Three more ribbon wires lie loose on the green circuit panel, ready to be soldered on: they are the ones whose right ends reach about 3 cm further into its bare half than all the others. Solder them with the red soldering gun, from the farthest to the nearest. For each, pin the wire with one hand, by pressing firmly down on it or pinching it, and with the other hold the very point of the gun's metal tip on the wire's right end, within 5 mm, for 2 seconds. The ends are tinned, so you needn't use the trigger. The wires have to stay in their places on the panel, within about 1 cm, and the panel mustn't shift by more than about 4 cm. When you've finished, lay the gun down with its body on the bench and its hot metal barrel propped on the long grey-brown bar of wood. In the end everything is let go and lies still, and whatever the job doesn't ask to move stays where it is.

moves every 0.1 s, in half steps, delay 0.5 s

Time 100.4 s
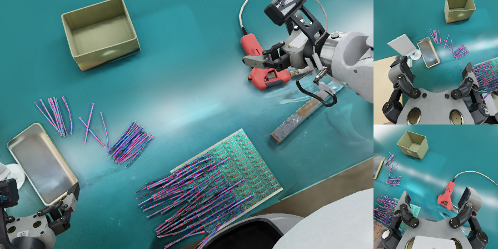C574 R533668343435558550565508575121e637584318 L434667269485559579598496522121e497652165

R605480580511536496500e502452480
R591490562508532497500e495458485
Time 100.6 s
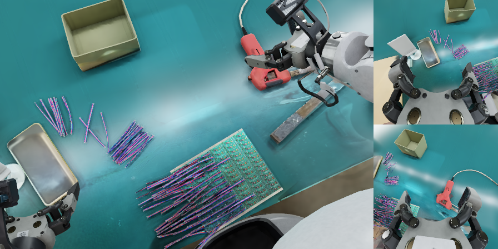C574 R535669344437559551567507574121e633579318 L434667269485559579598496522121e497652165

R590486566511530494500
R593486568509532497500
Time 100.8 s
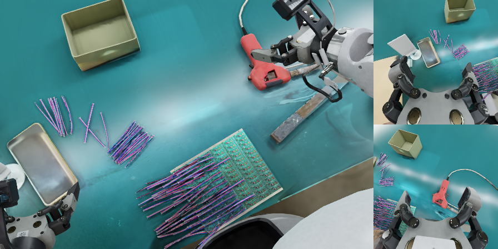C574 R540668348441559555570503571121e630573318 L434667269485559579598496522121e497652165

R593486568509532497500
R569492546505522496500
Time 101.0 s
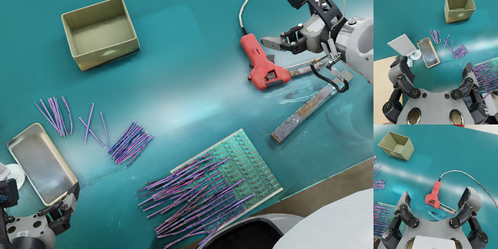C574 R544667352444558559573500569121e630570317 L434667269485559579598496522121e497652165

R550500529503514497500
R531502517501510497500
